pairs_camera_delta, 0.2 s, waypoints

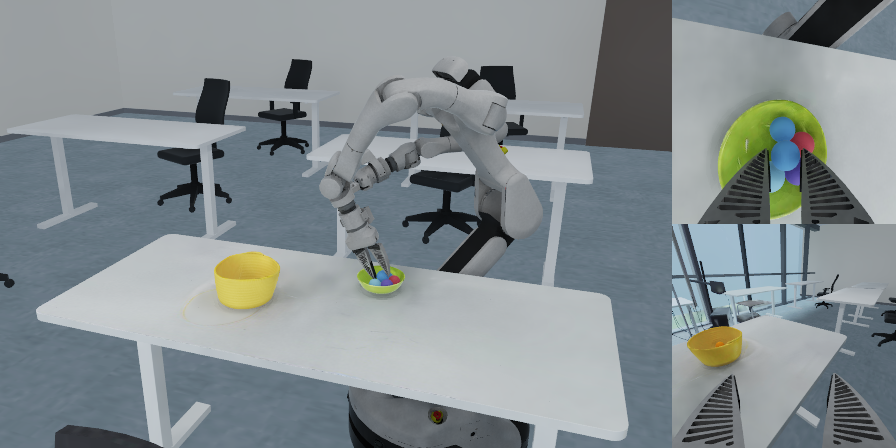R -24 -105 2160, -88 45 -16, -33 -32 89, 119. L 142 155 1906, 43 84 33, 83 -24 -50, 41. Camera 859, 0 -94 -34

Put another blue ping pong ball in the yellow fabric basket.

L: position x=+2 y=+1 z=+1 rotation rx=+0.0 ry=+0.0 rz=-0.1 grip=-5
